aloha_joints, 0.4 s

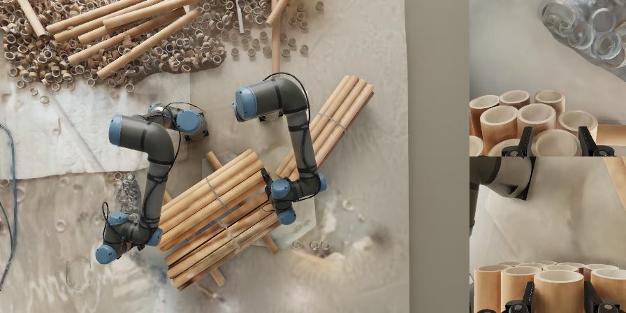R joints -269 -96 -101 -110 87 -105, -347 -85 203, 59 4 -80, -77 -27 -58, 46. L joints 62 -108 -86 -81 98 42, -473 583 209, 1 -14 -99, 94 34 -3, 46. Camera -248 62 1624, 2 -1 -100, -25 -97 1
[1.078, -1.885, -1.499, -1.420, 1.716, 0.727, 0.53, -4.691, -1.680, -1.758, -1.917, 1.520, -1.825, 0.53]

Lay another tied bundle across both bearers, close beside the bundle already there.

[1.057, -1.932, -1.460, -1.415, 1.713, 0.704, 0.07, -4.728, -1.711, -1.747, -1.897, 1.489, -1.855, 0.07]
